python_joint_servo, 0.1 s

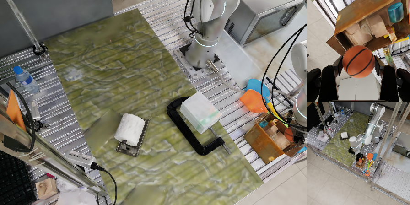R joints 89 -14 0 110 27 39 -83, 581 -9 197, 16 34 -93, -90 43 0, 60. Camera 536 -654 1003, -37 26 -89, 49 87 5
arm.servo_j([1.557, -0.246, 0.007, 1.915, 0.464, 0.686, -1.443])
arm.gripper.move(0.060)

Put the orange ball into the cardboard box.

arm.servo_j([1.557, -0.251, 0.008, 1.919, 0.464, 0.698, -1.446])
arm.gripper.move(0.020)
